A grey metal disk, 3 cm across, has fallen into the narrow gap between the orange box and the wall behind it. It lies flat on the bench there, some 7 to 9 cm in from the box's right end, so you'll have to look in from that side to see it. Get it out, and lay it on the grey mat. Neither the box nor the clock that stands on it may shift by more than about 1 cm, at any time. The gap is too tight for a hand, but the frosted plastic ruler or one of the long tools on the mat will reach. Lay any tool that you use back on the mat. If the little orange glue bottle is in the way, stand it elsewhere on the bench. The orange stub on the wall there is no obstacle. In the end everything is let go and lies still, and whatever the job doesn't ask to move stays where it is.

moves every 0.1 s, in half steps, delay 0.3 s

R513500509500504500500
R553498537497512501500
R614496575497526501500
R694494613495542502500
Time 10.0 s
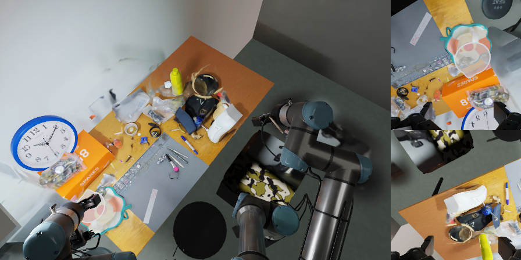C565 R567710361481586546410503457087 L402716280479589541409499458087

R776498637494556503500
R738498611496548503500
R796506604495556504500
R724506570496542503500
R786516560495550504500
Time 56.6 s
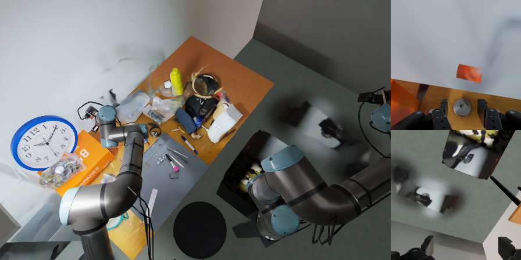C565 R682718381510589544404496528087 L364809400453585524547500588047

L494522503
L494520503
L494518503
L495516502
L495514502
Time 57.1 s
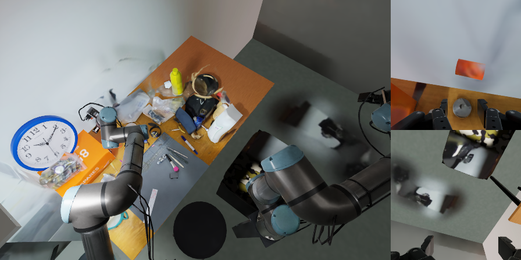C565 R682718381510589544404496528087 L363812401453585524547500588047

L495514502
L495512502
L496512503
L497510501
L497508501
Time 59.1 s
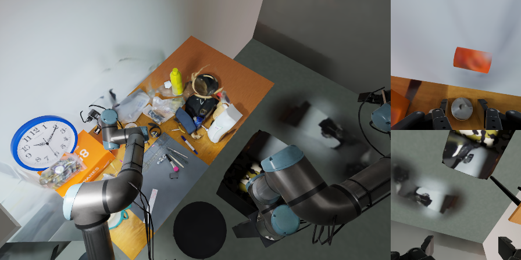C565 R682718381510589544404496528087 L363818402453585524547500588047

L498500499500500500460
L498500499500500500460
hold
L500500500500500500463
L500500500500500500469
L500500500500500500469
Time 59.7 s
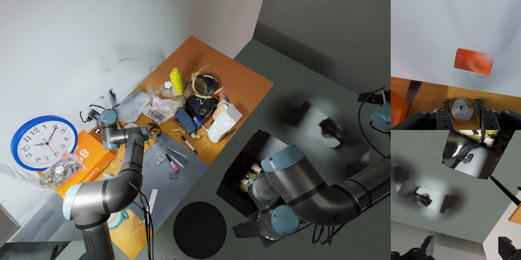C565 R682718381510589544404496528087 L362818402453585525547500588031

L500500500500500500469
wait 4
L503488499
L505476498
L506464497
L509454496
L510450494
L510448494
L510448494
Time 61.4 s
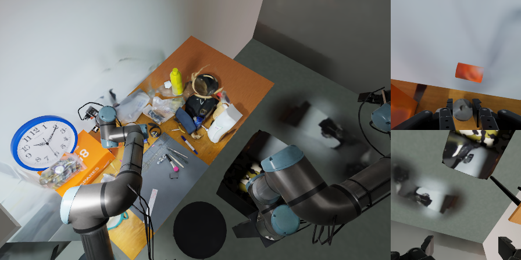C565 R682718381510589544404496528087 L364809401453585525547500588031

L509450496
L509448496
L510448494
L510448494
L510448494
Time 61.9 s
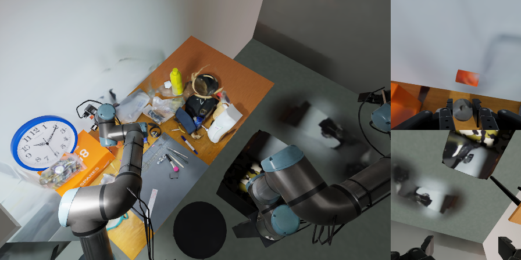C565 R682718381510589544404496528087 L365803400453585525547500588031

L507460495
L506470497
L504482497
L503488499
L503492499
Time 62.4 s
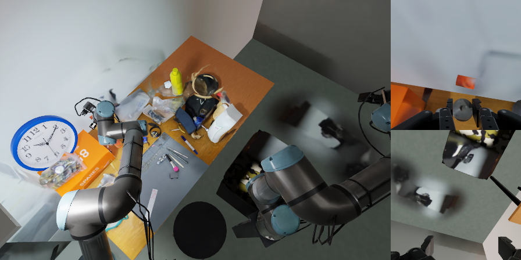C565 R682718381510589544404496528087 L366796400453585525547500588031

L503494499
L500494500
L500496500
hold
hold
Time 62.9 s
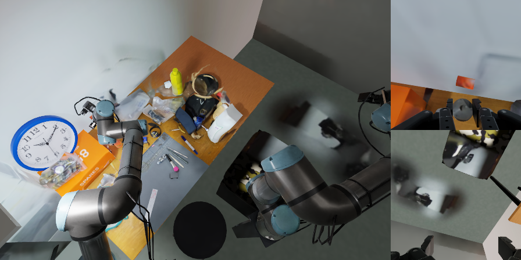C565 R682718381510589544404496528087 L366795400453585525547500588031

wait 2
L510502498
L540504492500502500490
L586506480500506500490
L638508463501510498490
L686512441501516498490
L725516414501520498490
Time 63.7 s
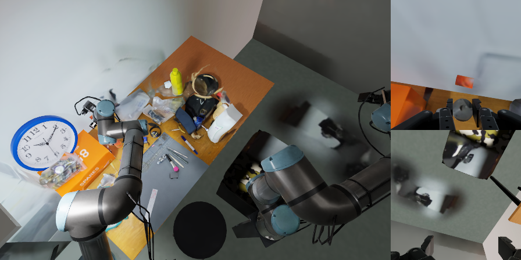C565 R682718381510589544404496528087 L369795399453585525547500588031

L749520382500522500490
L697518399500518500490
L700520373500518500490
L697524349500520500490
L702530318500522500490
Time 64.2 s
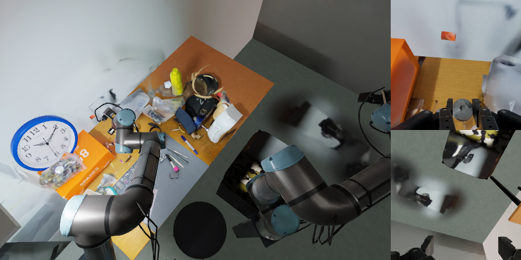C565 R682718381510589544404496528087 L399796388456585529555500584031

L656524348500518500490
L643528334500520500490
L625530326500520500490
L613532318500520500490
L596532320500520500490
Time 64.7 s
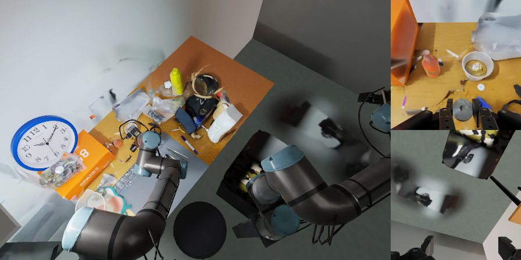C565 R682718381510589544404496528087 L427800366459585533563500578031

L573528342500516500490
L549522379500512500490
L529516420500508500490
L516510454
L508506477
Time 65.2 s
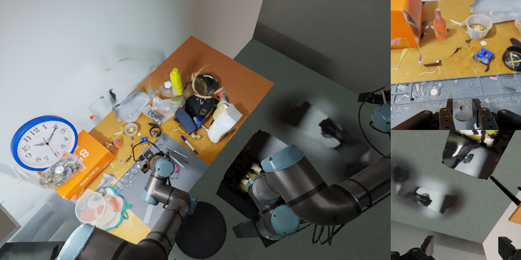C565 R682718381510589544404496528087 L442804341463585537570500571031

L504504488
L501502494
hold
hold
hold
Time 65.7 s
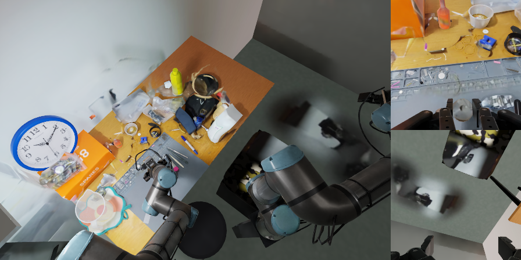C565 R682718381510589544404496528087 L444805335464585538572500570031

hold
L499512502
L499524502
L499536502
L498544499
L498548499
L498550499
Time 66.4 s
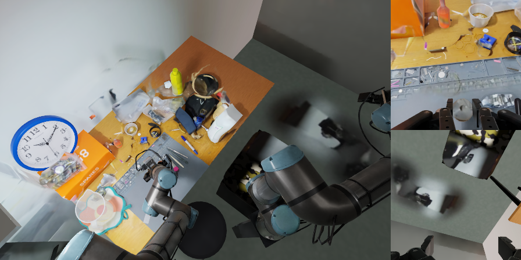C565 R682718381510589544404496528087 L444807335464585538572499570031

L498548499
L500540500
L500534500
L500526500
L500520500
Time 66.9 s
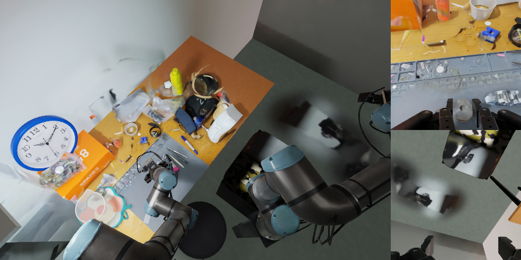C565 R682718381510589544404496528087 L444813335464585538572499570031

L498514499
L498510499
L498508499500500500519
L498506499500500500519
L498504499500500500519
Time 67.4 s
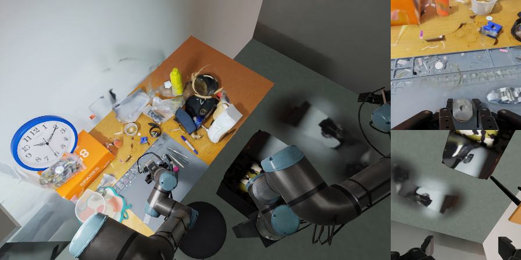C565 R682718381510589544404496528087 L444816335464585538572499570031

L500502500500500500519
L500502500500500500518
hold
hold
hold
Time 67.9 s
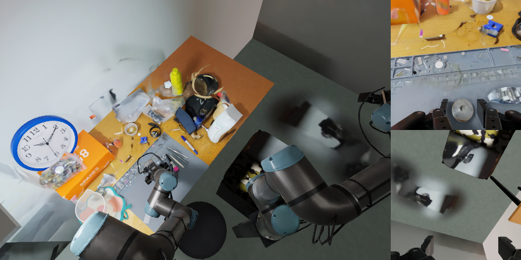C565 R682718381510589544404496528087 L444817335464585538572499570048

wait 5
L502488496
L505476496
L506464494
L508456493
L508454493
L508452493
L508450493500500500538
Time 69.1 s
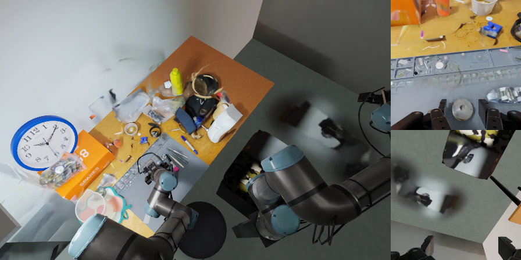C565 R682718381510589544404496528087 L444815335464585538572499570050

L508450493500500500538
L510450494500500500538
L510450494500500500538
L511450492500500500528
L511450492502500501515
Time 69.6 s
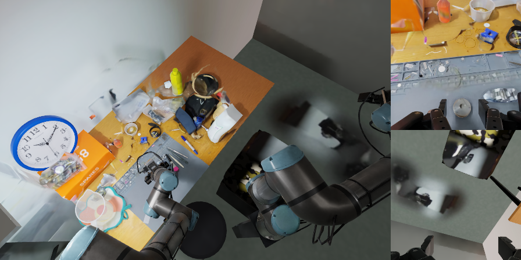C565 R682718381510589544404496528087 L445807333464585538572500570059

L511448492
L510452494
L507464495
L505474498
L503484499
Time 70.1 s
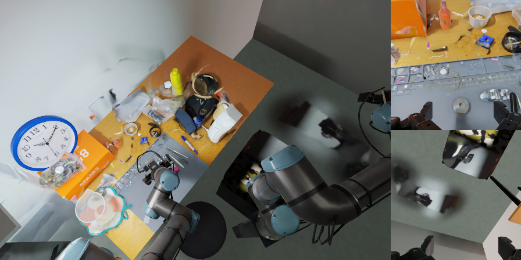C565 R682718381510589544404496528087 L447800332463585538572500570087

L502492501
L502494501
L502496501
hold
hold
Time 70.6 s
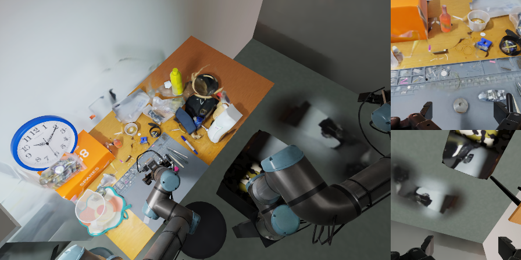C565 R682718381510589544404496528087 L447798331463585538572500570087

hold
hold
hold
hold
hold
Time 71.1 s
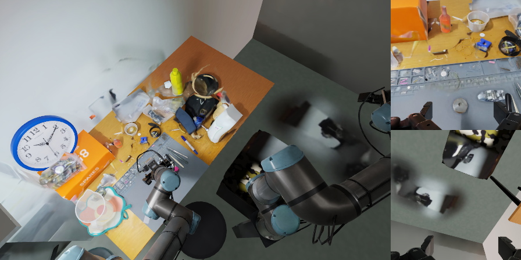C565 R682718381510589544404496528087 L448797331463585538572499570087

hold
hold
hold
hold
hold
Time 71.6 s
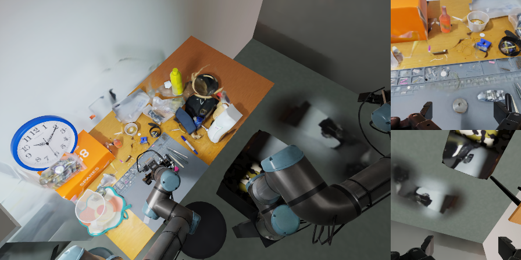C565 R682718381510589544404496528087 L448797331463585538572499570087

hold
hold
hold
hold
hold
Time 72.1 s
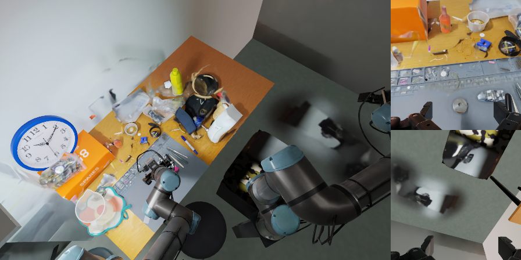C565 R682718381510589544404496528087 L448797331463585538572499570087

done
